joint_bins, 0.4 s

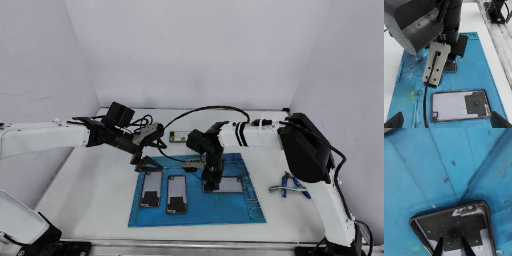R joints 53 127 97 -63 0 -20, 248 -74 22, -4 -4 -100, 96 -29 -2, 18. L joints -31 87 56 -20 47 41, 250 109 168, 0 -85 -53, -100 -1 2, 92. Camera -168 5 656, 76 1 -65, 2 -100 1

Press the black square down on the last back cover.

128 133 126 130 124 128 51 128 128 128 128 128 128 250
